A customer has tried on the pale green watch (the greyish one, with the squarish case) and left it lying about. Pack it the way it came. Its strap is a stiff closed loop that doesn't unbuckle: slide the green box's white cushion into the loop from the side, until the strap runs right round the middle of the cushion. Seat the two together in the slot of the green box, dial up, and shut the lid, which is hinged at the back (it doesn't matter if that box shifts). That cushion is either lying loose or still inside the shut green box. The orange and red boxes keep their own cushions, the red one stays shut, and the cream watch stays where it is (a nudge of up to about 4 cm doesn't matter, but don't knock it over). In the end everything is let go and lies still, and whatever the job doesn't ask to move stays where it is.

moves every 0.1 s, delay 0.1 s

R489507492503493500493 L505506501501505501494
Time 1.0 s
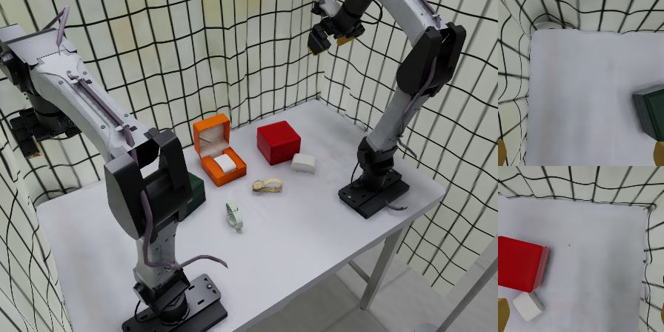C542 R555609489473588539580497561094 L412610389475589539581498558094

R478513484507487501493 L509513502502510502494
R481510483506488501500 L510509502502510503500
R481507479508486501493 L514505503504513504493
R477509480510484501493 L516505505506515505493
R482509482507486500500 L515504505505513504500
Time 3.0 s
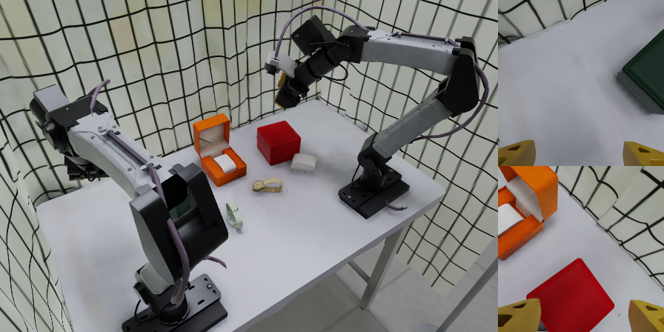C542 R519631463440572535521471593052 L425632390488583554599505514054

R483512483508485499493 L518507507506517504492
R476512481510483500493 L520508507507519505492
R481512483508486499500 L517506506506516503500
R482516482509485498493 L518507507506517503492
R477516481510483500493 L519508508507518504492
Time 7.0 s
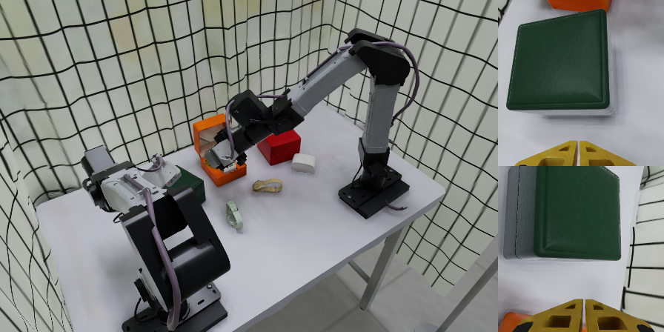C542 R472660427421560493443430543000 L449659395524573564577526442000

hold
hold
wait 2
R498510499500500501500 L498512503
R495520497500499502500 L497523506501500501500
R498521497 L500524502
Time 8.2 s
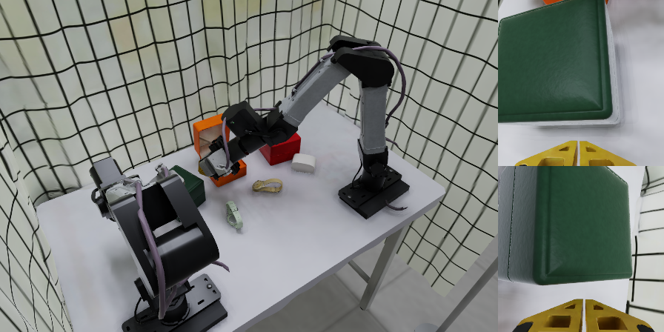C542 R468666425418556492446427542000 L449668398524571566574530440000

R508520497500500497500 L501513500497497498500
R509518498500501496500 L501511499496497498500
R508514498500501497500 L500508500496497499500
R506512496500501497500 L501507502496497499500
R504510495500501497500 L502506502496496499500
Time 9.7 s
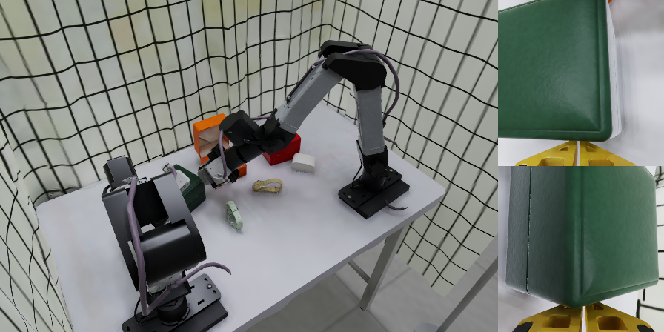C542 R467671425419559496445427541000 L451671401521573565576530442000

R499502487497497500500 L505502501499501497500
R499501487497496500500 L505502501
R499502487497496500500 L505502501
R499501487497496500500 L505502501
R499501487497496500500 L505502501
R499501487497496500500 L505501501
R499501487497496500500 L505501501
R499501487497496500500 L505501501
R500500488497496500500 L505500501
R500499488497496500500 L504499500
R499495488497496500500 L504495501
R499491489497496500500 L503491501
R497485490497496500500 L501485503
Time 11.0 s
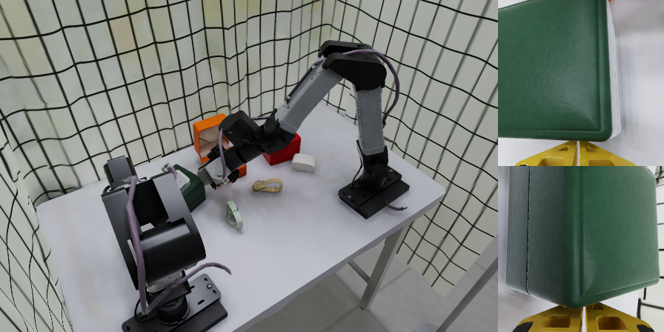C542 R467672424420560496445428542000 L451671400522573564577528442000

R496479492497497501500 L497476508
R495474495497497503500 L493470512504501500500
R493469497497498504500 L490466516506501501500
R490465500493498499500 L487465518503501496500
R487462502488498493500 L486464519500501490500
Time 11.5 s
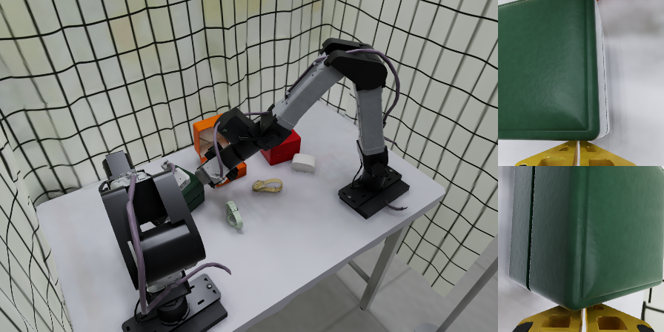C542 R467671424424565495439432542000 L452669399525577559577521440000

R484460504484499491500 L484466521498501486500
R482463506482499490500 L484467522497501484500
R482472507481500489500 L484471522497502484500
R482479506480499487500 L483475522496501484500
R482482505481499488500 L482478521497501485500
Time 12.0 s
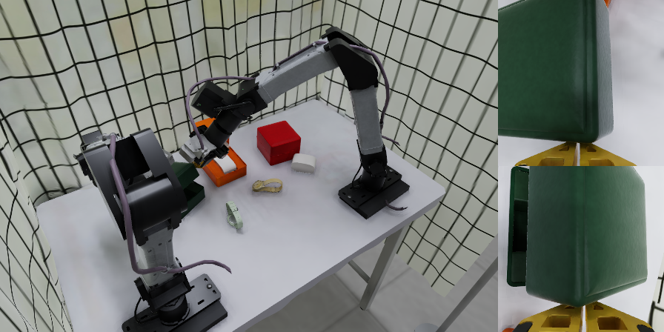C542 R463662427441579484427456552000 L447661403541579546580494440000

R482483503483499491500 L483481519498501487500
R484485501485499493500 L484484517500501489500
R489488498488499497500 L488486514503500493500
R490489497489499499500 L490488513503500494500
R491490496489499497500 L490488512501500493500
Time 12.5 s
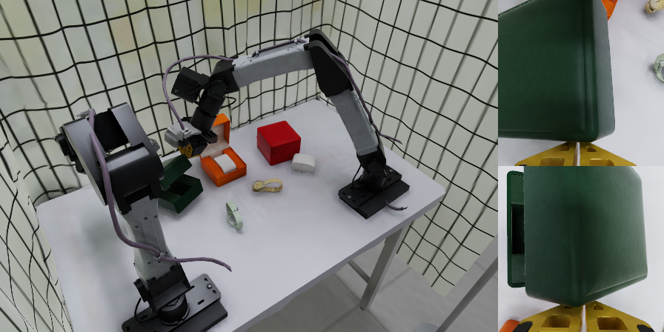C542 R458659431455585472422478559000 L443658407553576538577476442000

R490490497489499496500 L489488514501500492500
R490491497489499496500 L488489514501500492500
R490491497489499496500 L489490513501500493500
R492492495491498499500 L491491512503499495500
R494493493492498501500 L493492510504499497500
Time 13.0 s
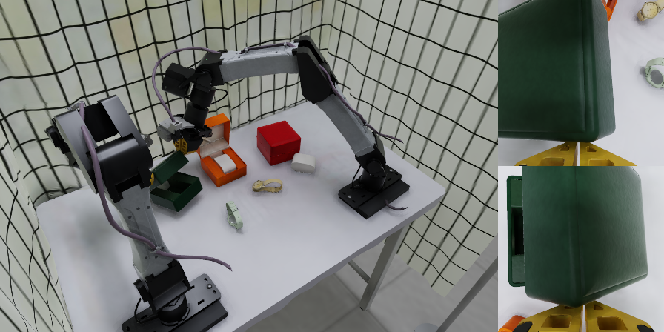C542 R456658433463587466421490561000 L441657409559573533575465443000

R497493491493498502500 L495492508504499497500
R498493491494498502500 L494493508504499498500
R498494491494498502500 L494493508505499498500
R498494491494498502500 L495493508504499498500
R498494491495498502500 L497493507504499498500
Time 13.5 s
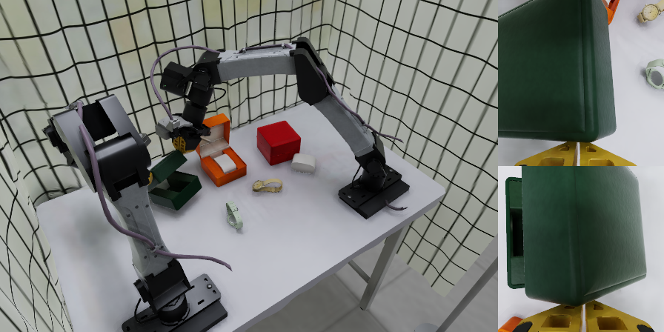C542 R455658433463586464421491561000 L440657409560573534575465444000

R499495492496499502500 L498494506504500498500
R499496493497499502500 L501494505503500498500
R499496494 L501495505503500499500
R500497493 L502496504
R500497493 L502496503
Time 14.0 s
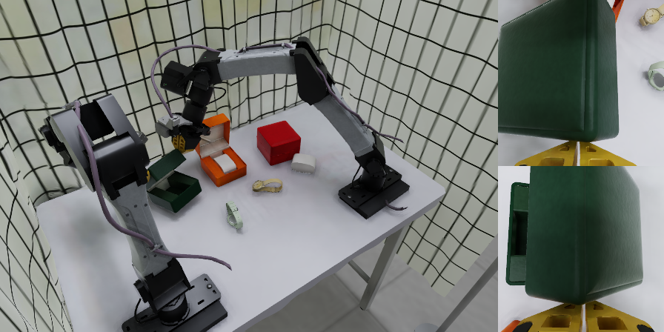C542 R455657433463585462421492561000 L438656410560572535575465443000

R500497493 L502496503
R500497493 L502496503
R500497493 L502496503
R500497493 L502496503
R500497493 L502496503
R500497493 L502496503
R500497493 L502496503
R500498493 L502496503
R502497492497498498500 L504496502500500496500
R504497490495498496500 L506496501498500494500
R504497489493499494500 L508496500497500491500
R503498489493499494500 L508497500496500491500
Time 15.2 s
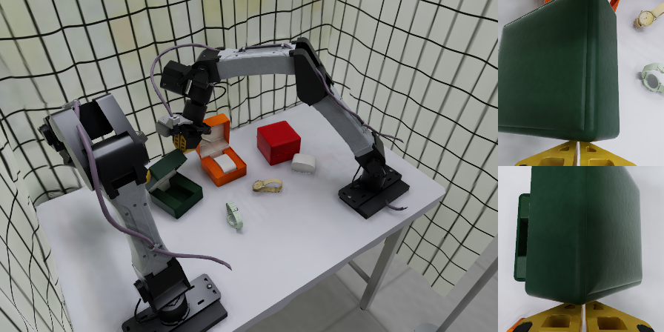C542 R456657433466585460421496561000 L439656409562571533573461444000

R504499488492499493500 L508498499496499491500
R504499487491498493500 L509498498495499491500
R502499489493498496500 L508498499497500493500
R499499491495498499500 L506498501499500495500
R499499491496498500500 L505498501500500497500
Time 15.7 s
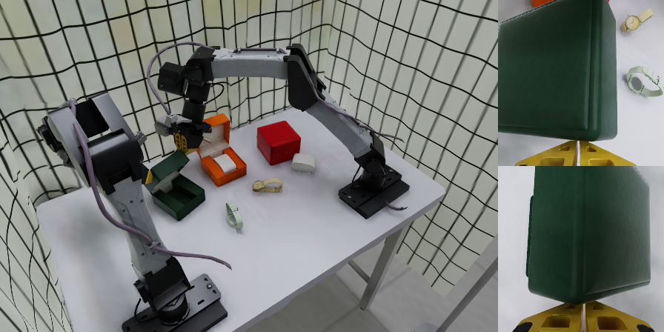C542 R458657431473585455421508561000 L441655409568567529570452447000

R499499491497498500500 L505498501
R499499491497498500500 L505498501
R499499491497498500500 L505498501
R499499491497498501500 L505498501
R499499491497498501500 L505498501
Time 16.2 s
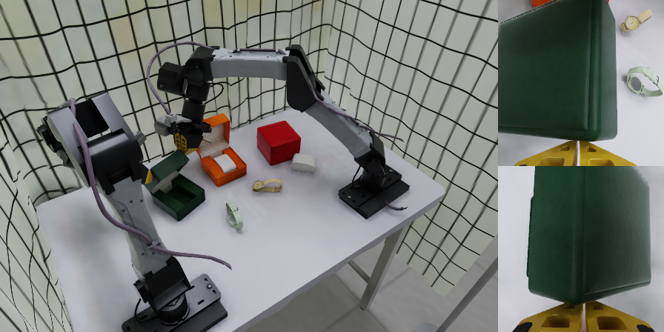C542 R458657431474585454422509561000 L441655408568567529570452447000

R500499491497498500500 L505498501
R500499491497498500500 L505498501
R499499491497498501500 L505498501
R499499491497498501500 L505498501
R500499491497498500500 L505498501
R499498492496499501500 L503497502499500496500
R497497494494499502500 L501497503497500494500
R497497495493499503500 L499497504497500493500
R496497496493499504500 L498496505497499493500
R496498496492499503500 L498496505498499493500
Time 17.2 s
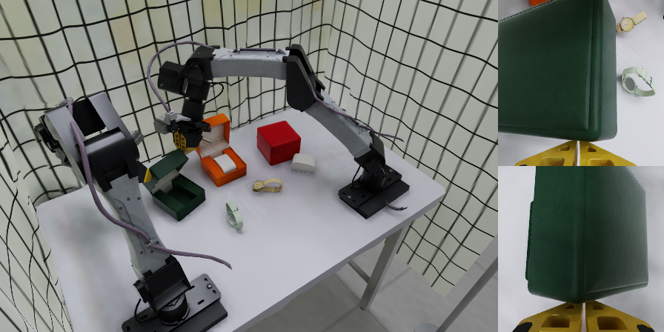C542 R457656432472583452422509562000 L440655409572565526567446449000

R499499496492498502500 L499496505498500493500
R499500496492498502500 L499496506497500493500
R498501496493498502500 L498496506497500493500
R498501495495498502500 L500497505499499495500
R499502495497498501500 L501498503500499497500
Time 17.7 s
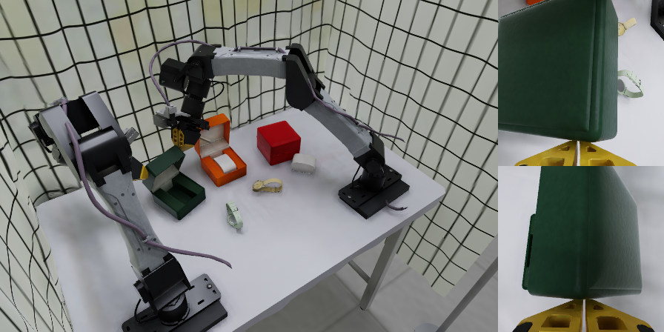C542 R455654433468578446422511562000 L438654410576560523563438452000

R500503494498498501500 L503498502
R501503494 L503497502
R501503494 L503498502
R503504494498498499500 L504498502
R503504494498498499500 L504498502
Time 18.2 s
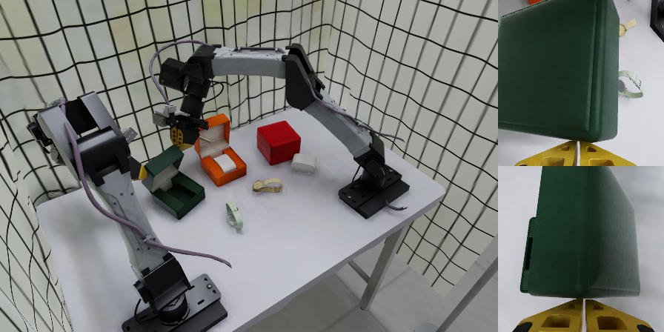C542 R454654433467577445422510562000 L437654410577560523563438453000

R503503494 L504498502
R503503494 L504498502
R503503494 L504498502
R503503494 L504498502
R503503494 L504498502
R503503494 L504498502
R501504497499499499500 L502500502
R500505500500500500500 L499501503500500500500
R501505503 L497501500
R504505505501499499500 L496500498
R507505506501499497500 L496501495
R509504509502499497500 L495500493
R509503512504499497500 L495500491
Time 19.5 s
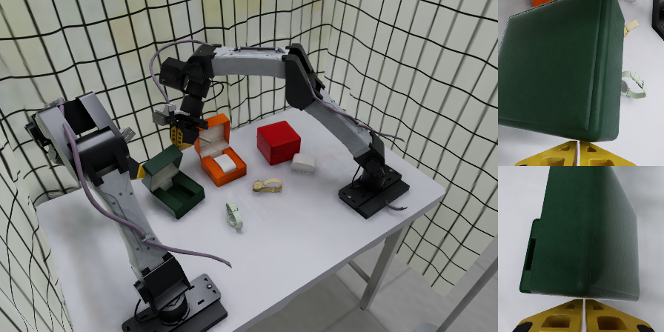C542 R454653432466576444422511561000 L436654411576560524563439452000

R508504514505500498500 L495500490
R506506516506500498500 L496502490
R506508517507501497500 L497504490496501501500
R506508517507501497500 L497505490496501501500
R505510518507501497500 L497505490495502501500
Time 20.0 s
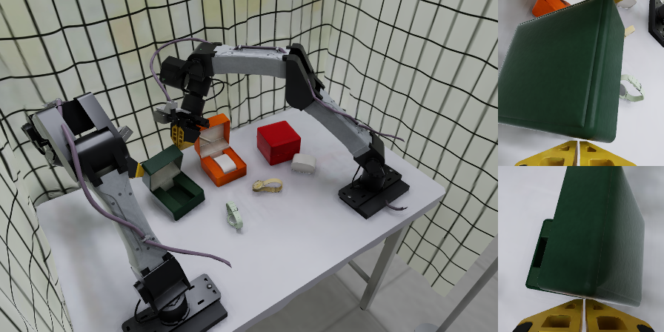C542 R455652431468574442421512560000 L436653411577558527562439450000

R505511518507502497500 L498505489495502501500
R505512518508502497500 L498506490495502502500
R506513518507502497500 L497506491496502503500
R505512517507502496500 L498505492496502502500
R505511513506502496500 L499504493497501502500
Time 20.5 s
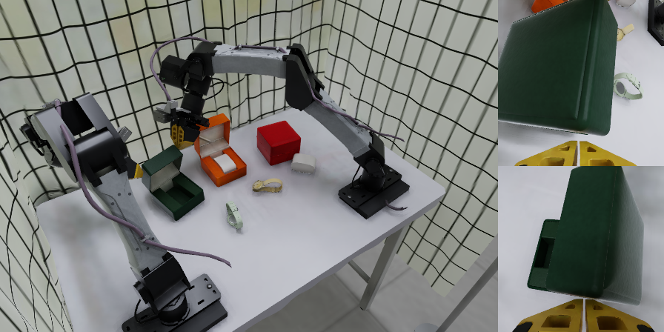C542 R455652432468575442420511559000 L435653410577558525562439451000

R503509511505502497500 L500503495
R501506507503502499500 L501502497
R501504503 L502501498
R501502501 L502501499
R500497501
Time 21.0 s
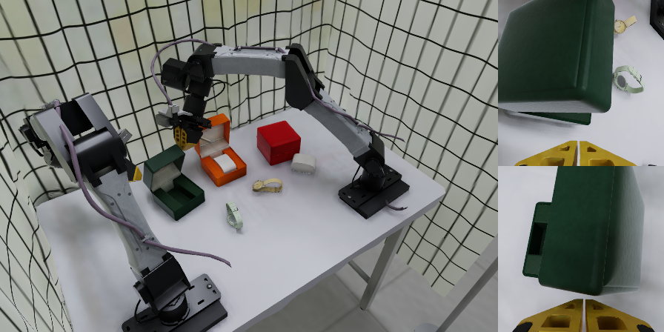C542 R457655434470579446421511560000 L435654409577560523562438452000

R499495501
R500495501
R500495500 L501498501
R500495499 L500498501
R500494499 L500498501
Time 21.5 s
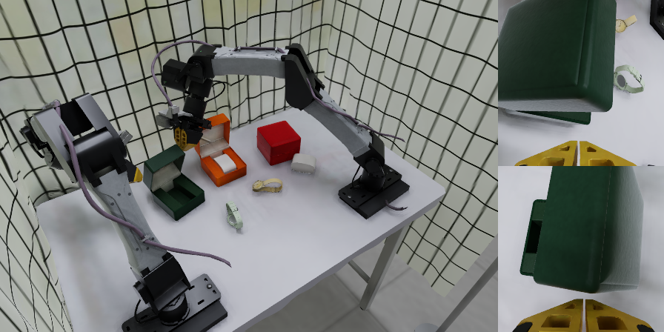C542 R457656435470579447421511561000 L435654408577560523562438453000

R500493499 L500498501
R500493499 L500498501
R503490500 L497498494503501504500
R506487501 L495497488505502508500
R512486501501500502500 L496498484507504513500
R517487500502500502500 L499500483508506517500
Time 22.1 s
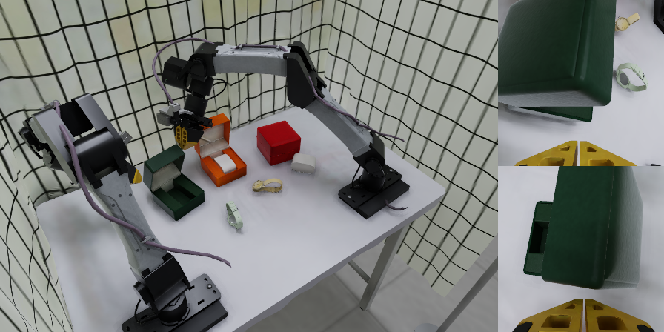C542 R458654435469579447421510561000 L434654407574562525565442451000

R524488497504499504500 L505503484509507520500
R529489495506499506500 L508505484509507521500
R531494494505507503500 L511506485508507521500
R529498493503514500500 L512506487507507520500
R527504493500520496500 L514507489506507519500
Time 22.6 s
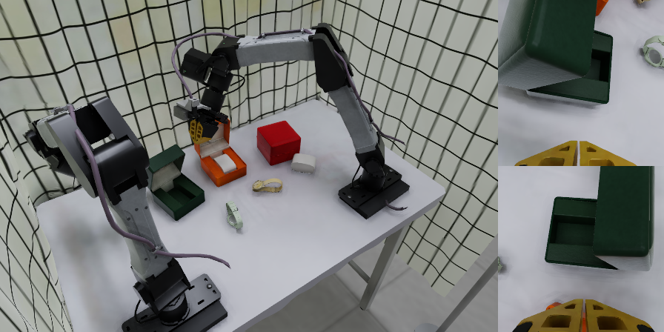C542 R468648434460578452423500564000 L435655401556576533575471440000

R526509493499524493500 L514507490505507517500
R525511492498525492500 L513507491504506516500
R524511492498526491500 L513507493504505516500
R524510495498526492514 L515506495504504516500
R523510498498527493508 L516506497503504515500
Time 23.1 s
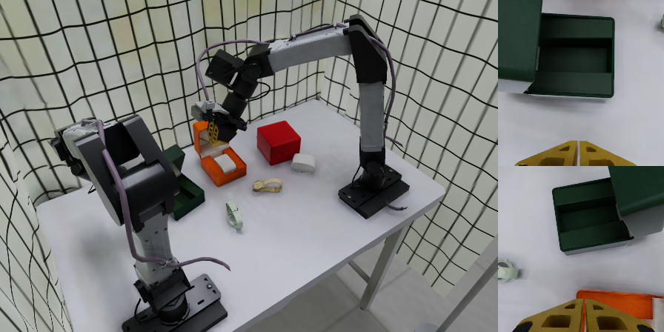C542 R478649432450579464444502583002 L441657399538584540573499432000

R523510501498527493509 L517505503501502510500
R523510502498527493500 L518506509498500506500
R523511504499527494511 L520506515497499503500
R523511505499527494508 L522505518496498501500
R523511506499527494511 L515503521496497500500
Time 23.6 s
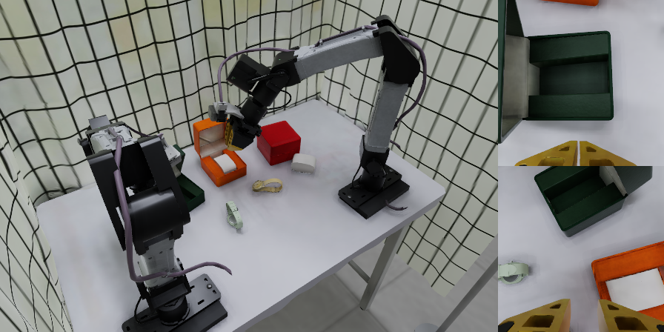C542 R489651432444581479474506596017 L448657403529585543569513429000

R523511507499528495507 L507502523496496499500
R523511508500528495510 L494499526496497500500
R523511509500528495507 L487492530498498501500
R522511510500528495511 L482487531
R523511511500528495508 L481488528
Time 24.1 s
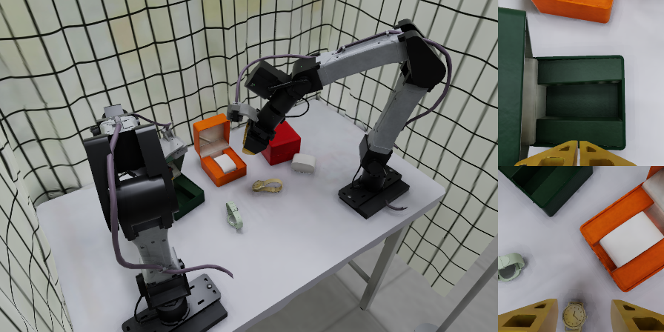C542 R499653433444583496506510599034 L450657411529586542571510430000

R523511510500528495511 L482489525
R524512511501528495507 L481490522
R525512510501528495510 L483492518
R525512510501528495507 L485495515
R524511510501528495511 L491498510
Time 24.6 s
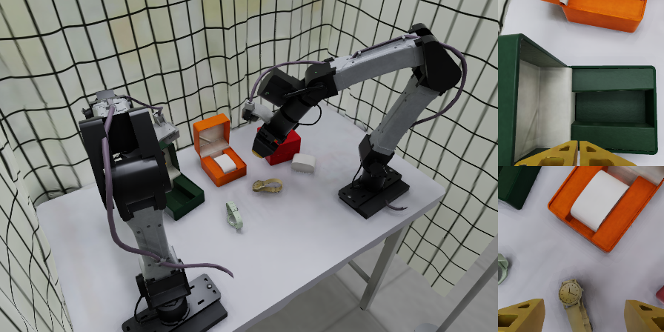C542 R508655435448585511537511592050 L445653419528587541571510431000

R523511510501528495508 L494499507
R523511510502528496511 L502501498500501500514
R523510510502529496507 L507503492499500499505
R524510510502529496510 L511504486497497495500
R523509510503529497508 L513503484496494492500
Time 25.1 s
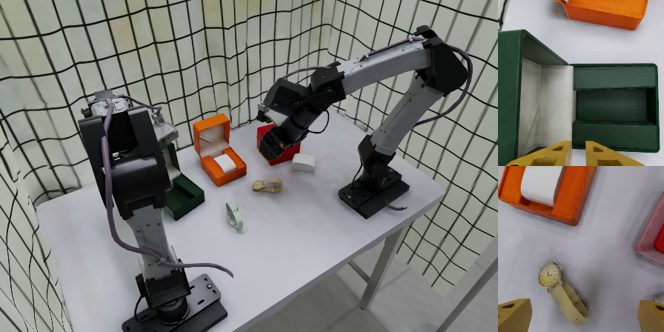C542 R518658436459588524565510575067 L445654418529587541571509431004

R522509509503528497511 L513501485494491487513
R521508509503528497508 L514501484492488482513
R520508509503528497500 L512500486492487481513
R520509509503528497500 L511499487493487482507
R518510509504528497500 L511498489493488482510
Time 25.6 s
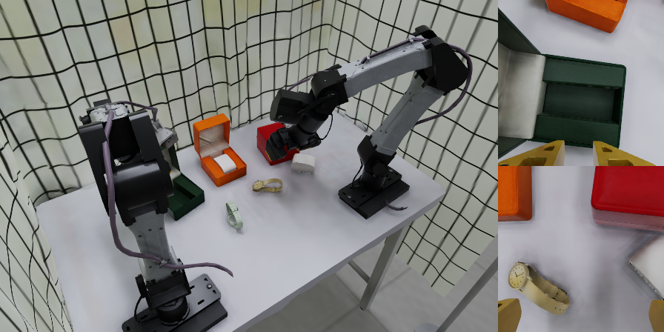C542 R527661438473590534587508549079 L448655412537585537580492440018

R516510509504527497500 L511498488493488482507
R515510509504527496500 L511498488493488481510
R514508509504527497500 L511498488493488481507
R512507509504526497500 L511497488493487481511
R510505509504526498500 L512496488493487481508
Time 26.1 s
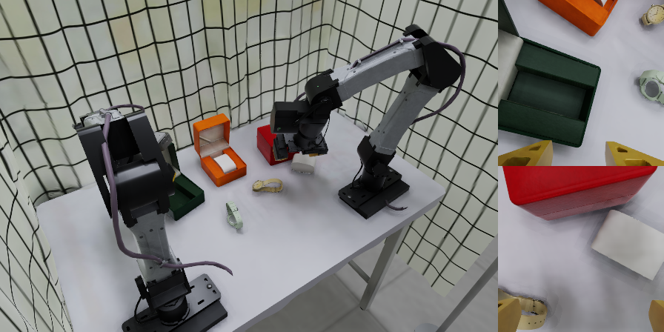C542 R534665439490591539598503518079 L451655406548580536584470455034

R507504509504525498500 L512496488493487481511
R504502508504522499500 L510496490494488482508
R501500508504519499500 L509496492494490484500
R498498506504513500500 L507496496497493489500
R498499506504512499500 L507497496497494490508
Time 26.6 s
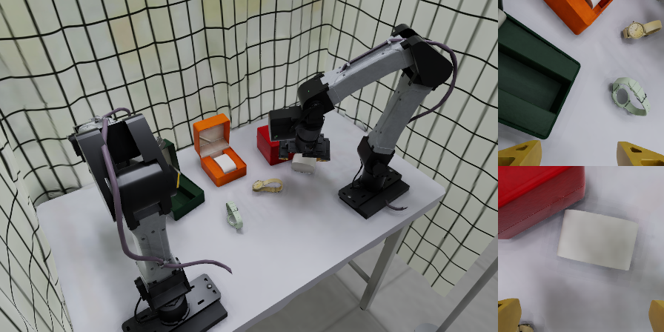C542 R539668441504591540600500490079 L454655402557573537582450471047

R499500506503512498500 L507497494496493489508
R500501506503513498500 L507497493496493488500
R499500506502512498500 L506497493496493488500
R498499505503508498500 L505497496498495491500
R496498504503504498500 L504497499499497494500
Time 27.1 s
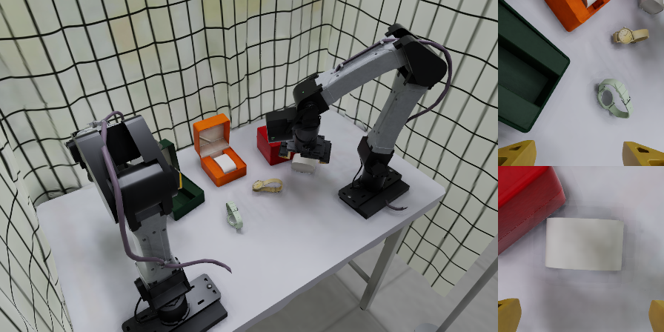C542 R540669442510591539597499476079 L456655400562569538578441480054

R496498503503502498500 L503497500500499496500
R496497503503501498500 L502498500
R496497503503500498500 L502498500
R496498503 L502498500
R497498503 L501499500
